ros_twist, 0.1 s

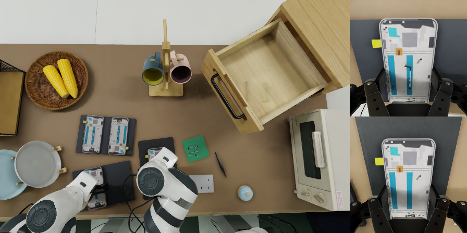R 382 74 28, 0 0 -100, 10 -99 0, 76. L 306 338 26, 0 0 -100, 17 -99 0, 76. Camera 468 28 873, 16 -4 -99, -2 -100 3

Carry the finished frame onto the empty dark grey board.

right_twist: {linear: {x: 0.004, y: 0.002, z: -0.006}, angular: {x: 0.00, y: 0.00, z: 0.00}}
right_gripper: {position: 0.060}
left_twist: {linear: {x: 0.004, y: 0.000, z: -0.016}, angular: {x: 0.00, y: 0.00, z: 0.00}}
left_gripper: {position: 0.060}
